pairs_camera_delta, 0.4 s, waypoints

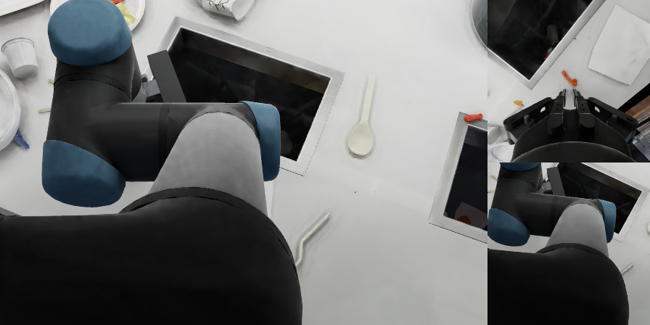R -150 -10 848, 0 41 91, 35 86 -38, 16. Camera 802, 0 -41 -91

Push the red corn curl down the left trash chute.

position x=-5 y=+1 z=+8 rotation rx=+0.0 ry=+1.1 rz=+2.3
